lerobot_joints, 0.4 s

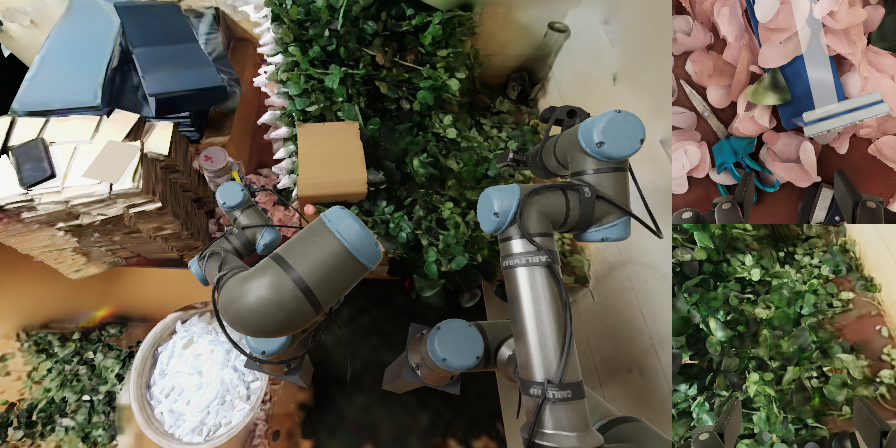R joints -72 -55 -111 -78 84 16, 360 -349 437, 48 -7 -87, -19 -98 -2, 87. L joints -32 -79 -148 -35 86 29, 336 354 62, 17 5 -98, 28 -96 0, 66. Camera -169 49 1098, 48 3 -88, 7 -100 0
{"right_j1.pos": -72.3, "right_j2.pos": -54.6, "right_j3.pos": -110.8, "right_j4.pos": -77.5, "right_j5.pos": 83.7, "right_j6.pos": 15.6, "right_grip.pos": 100, "left_j1.pos": -32.4, "left_j2.pos": -79.4, "left_j3.pos": -147.6, "left_j4.pos": -34.9, "left_j5.pos": 86.5, "left_j6.pos": 29.2, "left_grip.pos": 76}

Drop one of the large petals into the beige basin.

{"right_j1.pos": -72.3, "right_j2.pos": -54.6, "right_j3.pos": -110.8, "right_j4.pos": -77.5, "right_j5.pos": 83.7, "right_j6.pos": 15.6, "right_grip.pos": 100, "left_j1.pos": -32.7, "left_j2.pos": -85.4, "left_j3.pos": -148.5, "left_j4.pos": -28.2, "left_j5.pos": 86.4, "left_j6.pos": 28.8, "left_grip.pos": 76}
